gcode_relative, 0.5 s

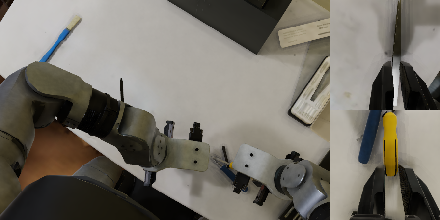R 223 -146 19, -3 26 -97, 100 8 -1, 13. L 169 10 20, 10 -24 -97, -92 -40 1, 8. Camera 111 -10 845, 16 9 -98, 50 -86 0

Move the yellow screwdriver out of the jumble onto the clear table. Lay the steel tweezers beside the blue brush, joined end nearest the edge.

T1 G91 G1 X1.7 Y-6.6 Z19.2 A-1.0 B-0.2 C0.2 S0.0
T2 G91 G1 X2.6 Y4.0 Z16.3 A0.5 B-0.4 C0.2 S0.0
